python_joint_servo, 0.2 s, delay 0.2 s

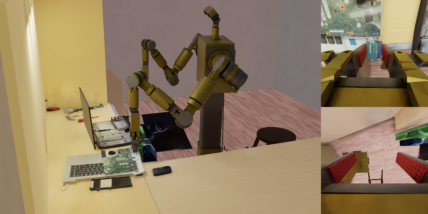R joints -59 84 -107 115 25 -142 -146, 412 -428 43, -1 2 -100, -4 -100 -2, 83. L joints -128 -69 108 -96 -34 125 -32, 482 516 37, 1 0 -100, 17 -99 0, 33. Torso joints 375. Base. Camera 435 2148 848, -5 -94 -34, -100 5 0
right.servo_j([-1.022, 1.470, -1.869, 2.011, 0.428, -2.476, -2.552])
right.gripper.move(0.083)
left.servo_j([-2.236, -1.202, 1.877, -1.676, -0.590, 2.177, -0.564])
left.gripper.move(0.033)
torso.move(0.375)
base.move(0.000, 0.000, 0.000)

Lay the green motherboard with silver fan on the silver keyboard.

left.servo_j([-2.229, -1.202, 1.879, -1.673, -0.587, 2.168, -0.555])
left.gripper.move(0.055)
